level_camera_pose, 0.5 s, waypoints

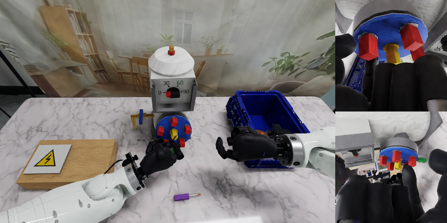R 185 447 289, -28 74 61, 95 32 4, 29, tips -17 -138 197, -6 -169 191, -30 -138 95, -13 -136 83, 2 -128 80. L -2 520 316, 16 57 80, 76 -59 27, 24, tips -32 151 185, -21 172 180, -29 139 86, -18 136 76, 1 130 70. Camera 624, 0 73 68, 100 0 0
R546612322472574561595532504029t500500500i500500500m500500500r500500500l500500500 L500630329516557580576441527024t500500500i500500500m500500500r500500500l500500500

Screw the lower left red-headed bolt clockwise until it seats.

R546612322472574561595532504033t501499500 L500628330514558580584450522000t504505497i502496498
